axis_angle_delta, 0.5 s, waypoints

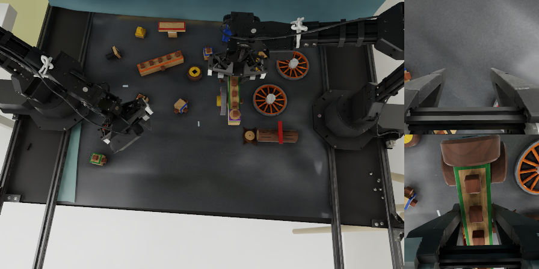R 54 -88 148, 7 -1 -100, 0 -100 1, 31. L -108 174 83, -15 -37 -92, -62 76 -20, 52. Camera -307 -14 811, 27 1 -96, 7 -100 1

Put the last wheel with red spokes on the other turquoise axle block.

right position: 0.0 0.0 0.0; rotation: -0.29 -0.92 0.27 0.1; gripper: 0.0
left position: 1.8 10.8 -0.4; rotation: 0.71 -0.41 -0.58 28.9; gripper: 5.2
